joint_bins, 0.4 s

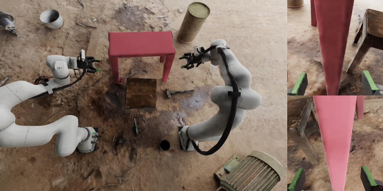R joints -1 18 -11 -107 65 90 -121, 588 -358 308, -4 91 -41, 100 1 -8, 91. L joints -88 -52 83 -135 -22 143 89, 539 315 329, 17 -90 -40, -96 -24 12, 91. Camera -1 4 1175, 31 -4 -95, -1 -100 4

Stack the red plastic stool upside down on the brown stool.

129 130 133 128 134 131 129 255 114 123 134 134 131 130 131 255
